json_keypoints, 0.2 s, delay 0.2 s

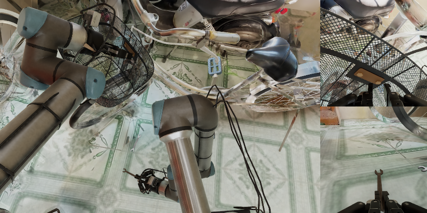R 284 62 15, 42 75 -51, 87 -49 0, 8. L 576 49 690, 22 -69 -69, -67 -62 41, 22. Camera 57 -24 1304, 45 -4 -89, -6 -100 2
{"right": {"points": [234.0, -28.0, 76.6, 272.0, 68.6, 14.9, 296.2, 55.1, 15.0]}, "left": {"points": [549.9, 131.9, 772.6, 562.0, 35.9, 698.5, 590.5, 62.1, 681.4]}}

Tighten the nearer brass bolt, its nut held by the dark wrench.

{"right": {"points": [241.1, -31.1, 144.9, 288.8, 62.8, 86.4, 306.6, 54.9, 91.7]}, "left": {"points": [549.8, 131.8, 772.3, 561.9, 35.8, 698.3, 590.4, 61.9, 681.2]}}
